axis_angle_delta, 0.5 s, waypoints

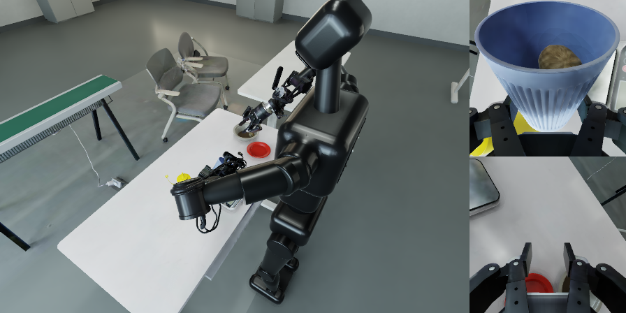R 392 -182 223, 57 35 -74, 76 -55 33, 44. L 338 119 174, 52 -42 -74, -85 -18 -49, 65. Camera -117 664 1010, 39 -59 -71, -83 -55 0

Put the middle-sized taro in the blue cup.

right position: 5.9 -11.5 -7.8; rotation: 0.24 0.20 -0.95 44.2; gripper: 4.3
left position: -2.5 -3.9 -0.6; rotation: -0.96 0.28 -0.03 21.1; gripper: 2.4
